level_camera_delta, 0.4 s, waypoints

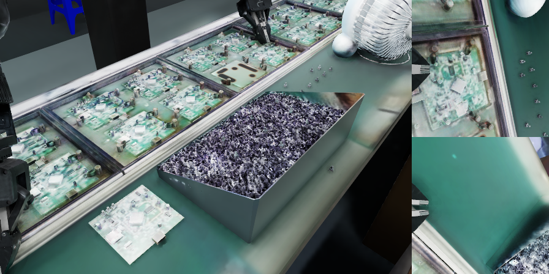R -253 380 216, 6 84 -53, -99 -1 -13, 7. L 167 390 904, 31 81 -49, -84 -1 -54, 0. Camera 404, 0 64 77, 100 -1 0

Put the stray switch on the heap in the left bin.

R505504504501499499493 L499504504502500501500
